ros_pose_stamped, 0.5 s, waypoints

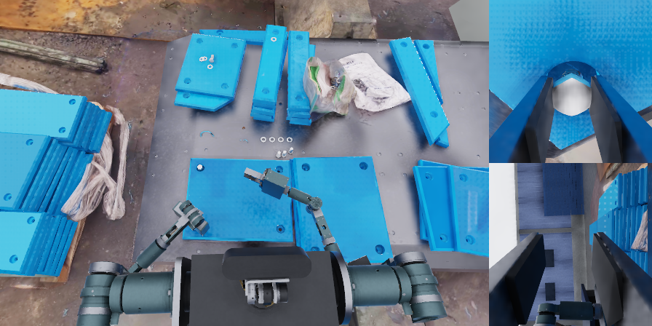R 408 11 285, 45 89 0, -3 2 -100, 30. L 249 249 66, -8 3 -100, -62 -78 2, 22. Camera 27 42 1396, 36 -2 -93, -3 -100 1
right_pose: {position: {x: 0.4082, y: 0.0105, z: 0.2847}, orientation: {x: -0.685, y: 0.176, z: -0.150, w: 0.690}}
right_gripper: {position: 0.0302}
left_pose: {position: {x: 0.2487, y: 0.2488, z: 0.0660}, orientation: {x: -0.943, y: 0.331, z: 0.043, w: 0.003}}
left_gripper: {position: 0.0221}

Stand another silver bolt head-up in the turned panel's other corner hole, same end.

right_pose: {position: {x: 0.4081, y: 0.0106, z: 0.2848}, orientation: {x: -0.685, y: 0.176, z: -0.150, w: 0.690}}
right_gripper: {position: 0.0301}
left_pose: {position: {x: 0.2474, y: 0.2485, z: 0.0644}, orientation: {x: -0.943, y: 0.331, z: 0.039, w: 0.002}}
left_gripper: {position: 0.0400}
